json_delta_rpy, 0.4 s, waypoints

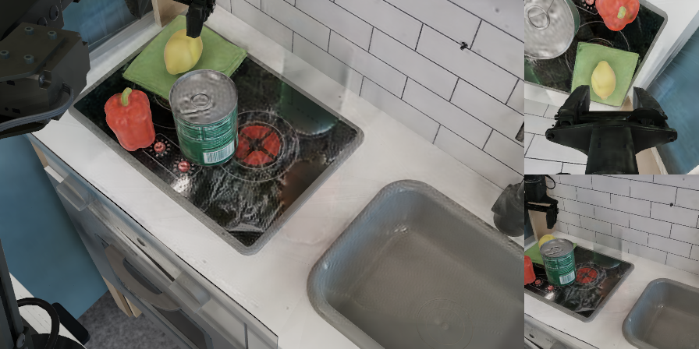R 341 179 100, 7 16 -99, -37 92 12, 51. Camera 23 -205 578, 41 33 -85, 63 -78 0

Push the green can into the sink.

{"arm": {"position": {"x": -18.9, "y": -58.8, "z": 25.2}, "rotation": {"roll": 11.6, "pitch": -5.6, "yaw": -5.3}}}
